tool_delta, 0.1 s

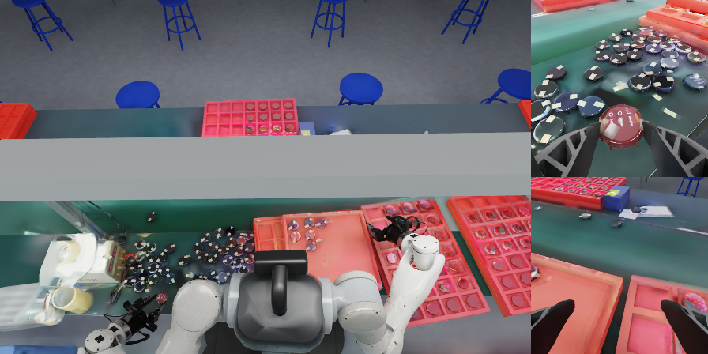R 424 1175 525, -32 60 74, 92 2 39, 82. L -415 1253 251, 47 58 67, 82 0 -57, 39. Camera 1340, -1 85 53, 100 2 0

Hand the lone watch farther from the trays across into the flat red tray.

R503488502504500498477 L552523537488500510486
